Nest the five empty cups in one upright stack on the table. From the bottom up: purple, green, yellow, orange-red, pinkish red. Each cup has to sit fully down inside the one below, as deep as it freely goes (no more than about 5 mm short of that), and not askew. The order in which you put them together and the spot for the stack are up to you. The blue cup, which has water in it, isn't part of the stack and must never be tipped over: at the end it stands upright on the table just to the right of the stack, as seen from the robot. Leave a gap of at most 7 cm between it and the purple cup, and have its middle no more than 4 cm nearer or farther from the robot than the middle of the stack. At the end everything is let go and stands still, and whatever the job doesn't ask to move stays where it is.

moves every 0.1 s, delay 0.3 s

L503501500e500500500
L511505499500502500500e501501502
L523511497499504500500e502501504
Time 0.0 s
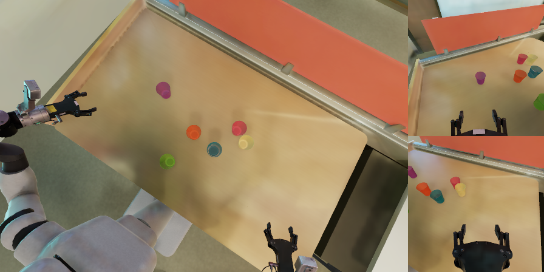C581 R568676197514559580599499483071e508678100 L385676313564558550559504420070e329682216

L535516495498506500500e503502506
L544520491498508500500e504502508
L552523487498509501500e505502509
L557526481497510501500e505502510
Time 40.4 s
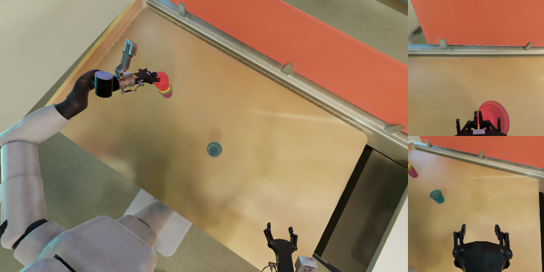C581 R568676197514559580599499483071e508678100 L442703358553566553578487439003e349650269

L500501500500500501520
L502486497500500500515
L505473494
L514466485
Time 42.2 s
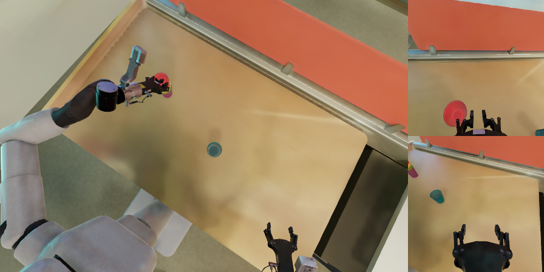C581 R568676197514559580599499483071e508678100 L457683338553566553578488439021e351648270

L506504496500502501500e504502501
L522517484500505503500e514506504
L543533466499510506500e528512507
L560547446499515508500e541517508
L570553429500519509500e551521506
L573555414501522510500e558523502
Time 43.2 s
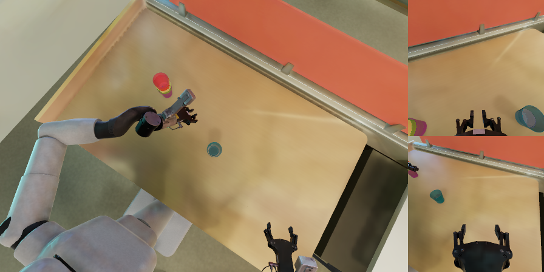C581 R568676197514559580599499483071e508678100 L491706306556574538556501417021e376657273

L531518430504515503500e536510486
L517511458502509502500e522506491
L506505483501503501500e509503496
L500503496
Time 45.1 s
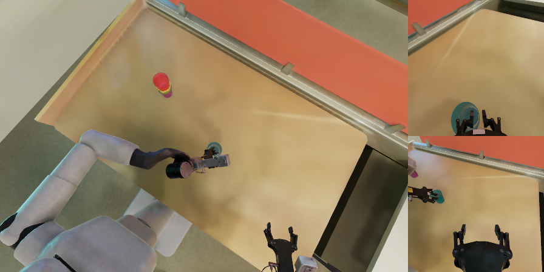C581 R568676197514559580599499483071e508678100 L516722263560576525525513404021e401665267

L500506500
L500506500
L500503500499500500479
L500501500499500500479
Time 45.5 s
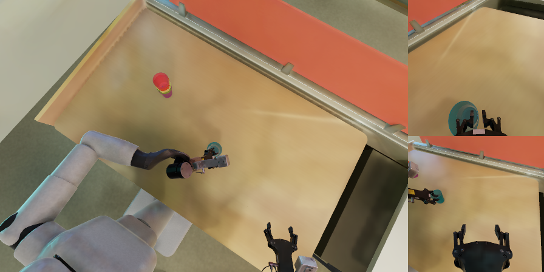C581 R568676197514559580599499483071e508678100 L516725263560576525525513404021e401666267

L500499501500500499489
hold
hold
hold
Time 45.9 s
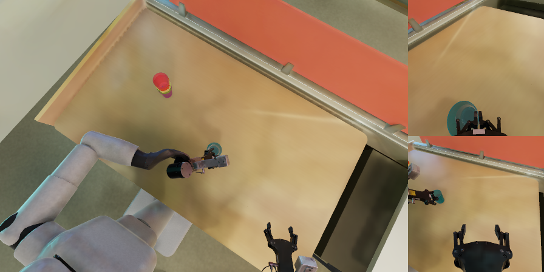C581 R568676197514559580599499483071e508678100 L516726263560576525524512404003e401667266

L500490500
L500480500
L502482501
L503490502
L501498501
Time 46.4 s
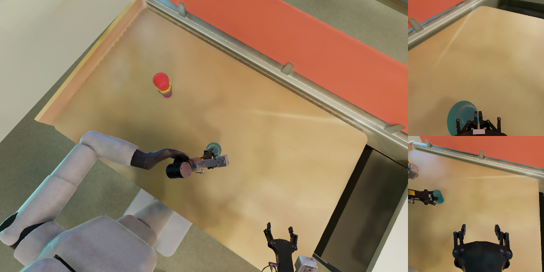C581 R568676197514559580599499483071e508678100 L515725263560576524524512404003e400667267

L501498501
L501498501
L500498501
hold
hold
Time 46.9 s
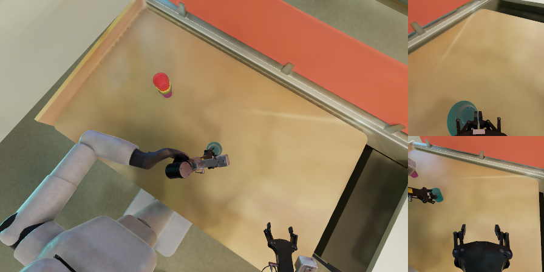C581 R568676197514559580599499483071e508678100 L516722263560576525524512404003e400666267

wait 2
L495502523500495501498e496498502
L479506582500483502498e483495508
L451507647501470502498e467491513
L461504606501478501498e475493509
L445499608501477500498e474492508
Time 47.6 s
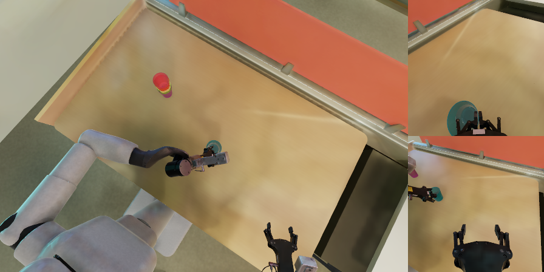C581 R568676197514559580599499483071e508678100 L514722270559576527529511405003e399665268

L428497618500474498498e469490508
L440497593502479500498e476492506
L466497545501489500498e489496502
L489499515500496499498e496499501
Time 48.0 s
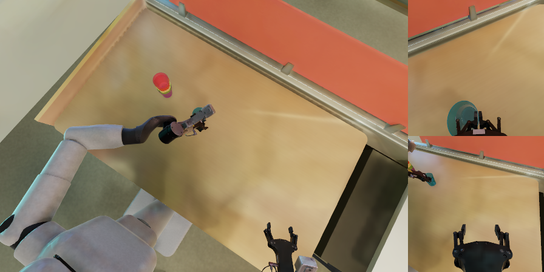C581 R568676197514559580599499483071e508678100 L494723317545577545560511421003e389662271

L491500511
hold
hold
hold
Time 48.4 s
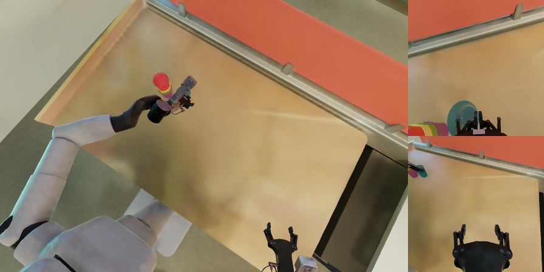C581 R568676197514559580599499483071e508678100 L479722337537576553572513432003e382660273

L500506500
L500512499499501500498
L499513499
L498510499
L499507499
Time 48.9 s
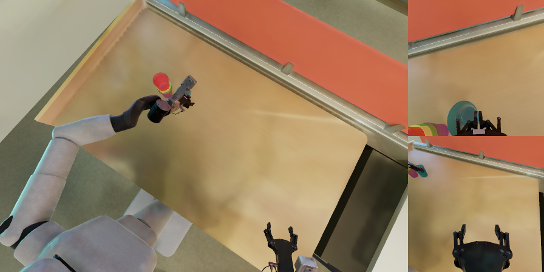C581 R568676197514559580599499483071e508678100 L480723337538575553572512432003e382660273

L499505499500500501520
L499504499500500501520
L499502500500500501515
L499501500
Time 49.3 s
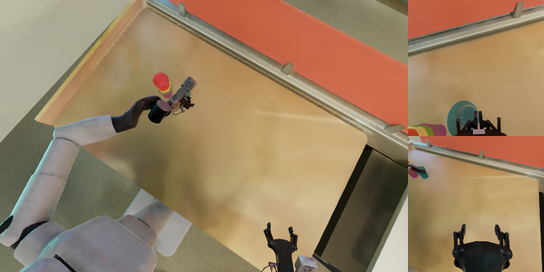C581 R568676197514559580599499483071e508678100 L480726337538576553572512431004e383661273

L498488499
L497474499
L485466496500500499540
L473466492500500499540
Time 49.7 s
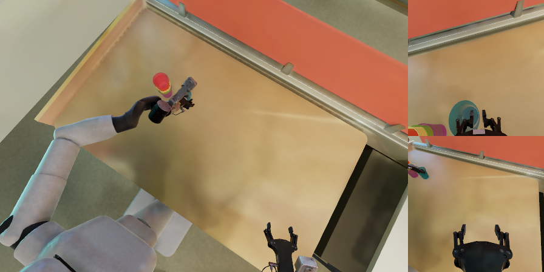C581 R568676197514559580599499483071e508678100 L479725337537576553571513431021e382660273

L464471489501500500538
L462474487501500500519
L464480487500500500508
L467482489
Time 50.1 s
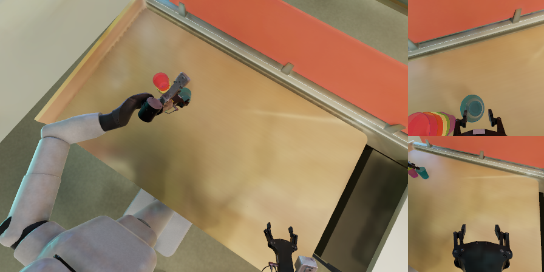C581 R568676197514559580599499483071e508678100 L472712334538576553572512431057e373657273

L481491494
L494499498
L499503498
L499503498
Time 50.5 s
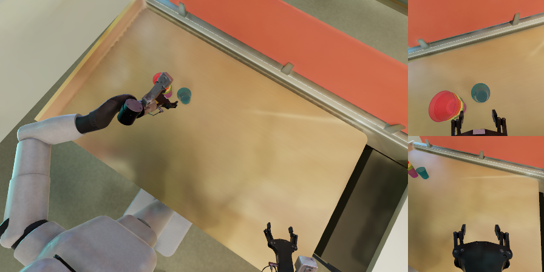C581 R568676197514559580599499483071e508678100 L459703330538575554572512432070e359653272

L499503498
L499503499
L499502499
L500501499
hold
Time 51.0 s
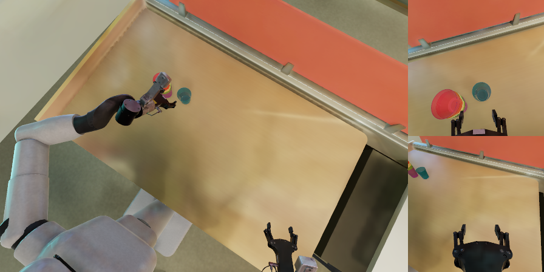C581 R568676197514559580599499483071e508678100 L458703330538576554572512432070e358653271

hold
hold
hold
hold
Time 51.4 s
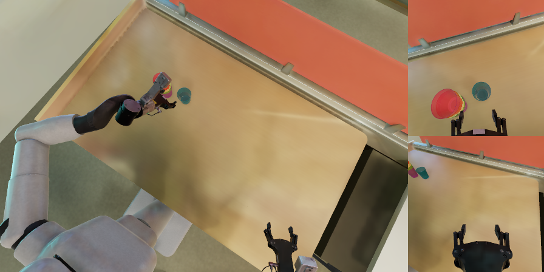C581 R568676197514559580599499483071e508678100 L458703329538576553572513432070e358653271

hold
hold
hold
hold
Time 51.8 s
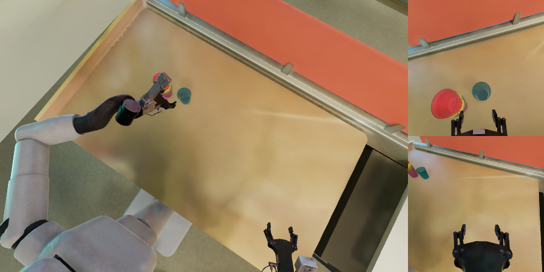C581 R568676197514559580599499483071e508678100 L458704329538576553572513432070e358653271

hold
hold
hold
hold
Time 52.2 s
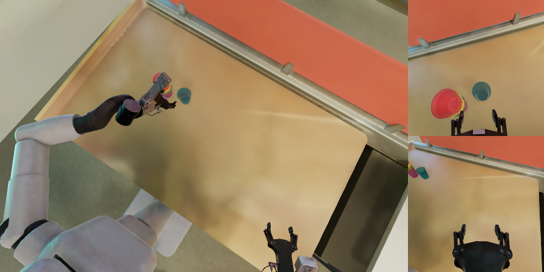C581 R568676197514559580599499483071e508678100 L458704329538576553572513432070e358653271

done
